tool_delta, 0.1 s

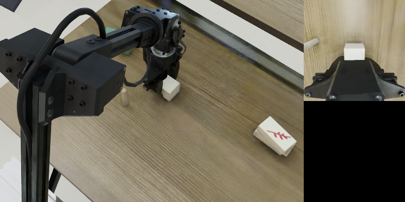R 20 584 392, 1 100 0, 65 0 76, 30. Camera 617, 0 86 51, 100 0 0

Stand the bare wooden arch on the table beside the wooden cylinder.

R502499506501500500470
